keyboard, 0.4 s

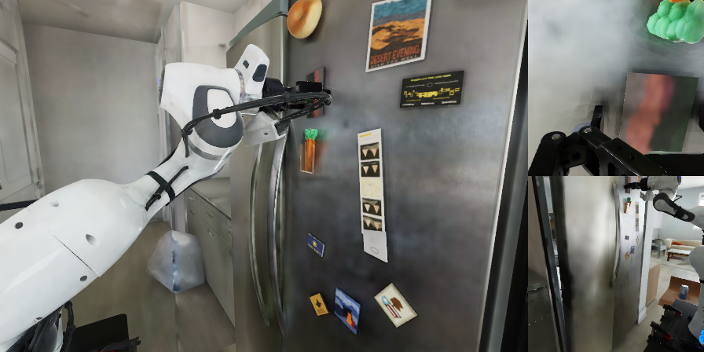R 124 -79 624, 87 0 49, -49 14 86, 88. Camera 1416, 0 16 99, 100 -1 0

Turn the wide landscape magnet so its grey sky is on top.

> d3 w1 x1
